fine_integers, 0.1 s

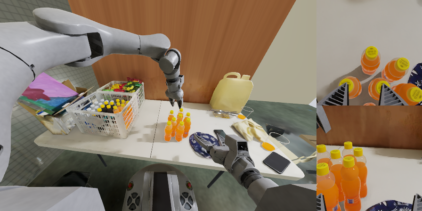R 212 -252 184, 93 2 -37, 1 -100 -1, 119. L 421 -115 247, 34 -25 -91, -59 -81 0, 45. Base. Camera -117 23 600, 84 -1 -55, -1 -100 1
21248,-25201,18413,-25864,-91,-17556,11901,42129,-11536,24671,28001,-9113,6094,4484,0,0,0

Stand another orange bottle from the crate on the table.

21252,-25201,18401,-25859,-92,-17564,11901,42340,-8685,25060,28072,-8887,6207,4584,0,0,0
